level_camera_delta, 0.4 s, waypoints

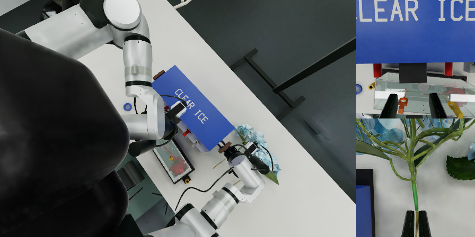R 268 844 5, 9 95 30, 65 17 -74, 4. L -41 642 118, 24 95 20, 65 0 -76, 41. Camera 894, 0 98 22, 100 0 0

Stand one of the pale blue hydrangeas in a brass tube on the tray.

R504492496500501499496 L501501499500499500499
